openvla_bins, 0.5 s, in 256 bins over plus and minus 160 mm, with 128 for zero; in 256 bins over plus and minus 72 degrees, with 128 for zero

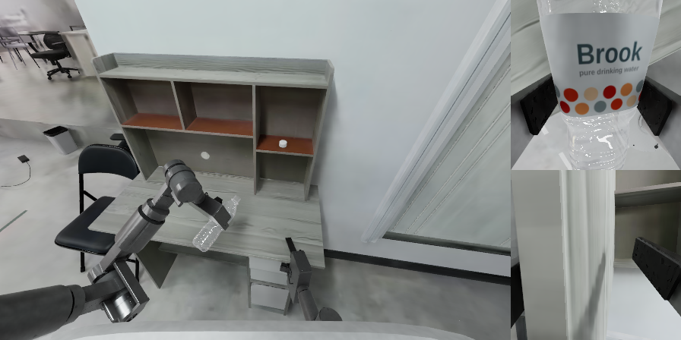R 131 314 834, -14 -45 88, 4 -89 -45, 69. L -135 191 761, 21 60 77, 79 36 -49, 61. Base. Camera 1096, 0 -78 -63

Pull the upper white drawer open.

124 140 110 128 126 127 190 152 154 107 119 122 119 114 128 128 128
